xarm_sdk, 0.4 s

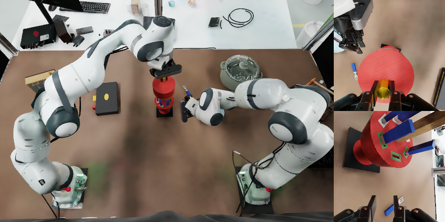R 427 -146 131, 64 34 -69, 71 8 70, 32. L 442 -19 374, -1 0 -100, -30 95 0, 23. Camera -150 -28 1208, 44 -1 -90, -1 -100 0
right.set_servo_cartesian([426.6, -145.6, 131.0, 134.5, -11.2, 107.6])
right.set_gripper_position(304)
left.set_servo_cartesian([441.9, -19.3, 373.9, 180.0, -0.4, -162.7])
left.set_gripper_position(218)

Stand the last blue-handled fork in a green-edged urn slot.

right.set_servo_cartesian([464.5, -166.6, 112.3, 150.6, -27.8, 78.7])
right.set_gripper_position(300)
left.set_servo_cartesian([442.0, -19.3, 373.8, 179.9, -0.4, -162.8])
left.set_gripper_position(4)
